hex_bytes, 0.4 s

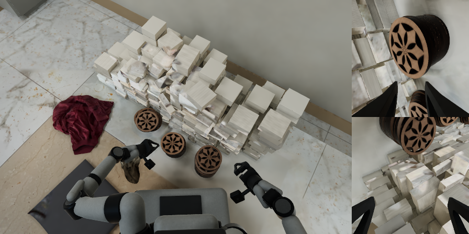R 299 1000 190, -18 82 54, -65 -51 56, 89. L -93 1218 368, 67 66 34, -58 76 -30, 33. Camera 1382, 1 91 41, 100 -1 0

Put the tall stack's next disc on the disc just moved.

80080080080080080000280374B7187F3809804010
